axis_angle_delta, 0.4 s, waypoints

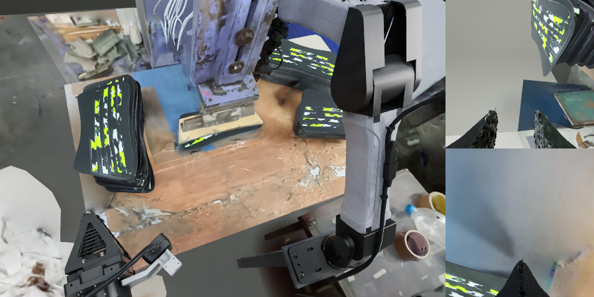R 437 -226 21, -8 33 -94, 12 -93 -34, 0. L 154 110 150, 99 9 -11, -11 -2 -99, 30. Camera 60 2 574, 36 -24 -90, -28 -95 14

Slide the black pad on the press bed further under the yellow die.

right position: 0.2 0.2 -1.1; rotation: 0.58 -0.72 0.39 0.7
left position: 0.0 0.0 -0.1; rotation: 0.96 -0.10 0.26 0.9; gripper: 3.0
